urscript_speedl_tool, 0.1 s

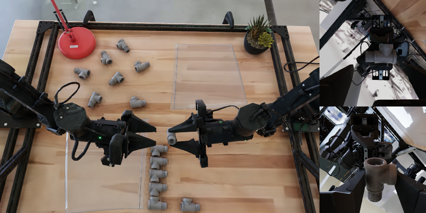R 44 586 163, -99 6 -10, 11 69 -71, 35. L -12 574 163, 100 4 -8, 3 71 70, 69. Camera 749, 1 92 39, 100 -1 0

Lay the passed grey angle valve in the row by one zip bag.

speedl(in_tool([0.006, 0.005, -0.002, 0.03, 0.05, -0.05]), a=5) # right
rq_move(255) # right
speedl(in_tool([0.004, 0.001, 0.009, 0.00, 0.00, 0.00]), a=5) # left
rq_move(33) # left
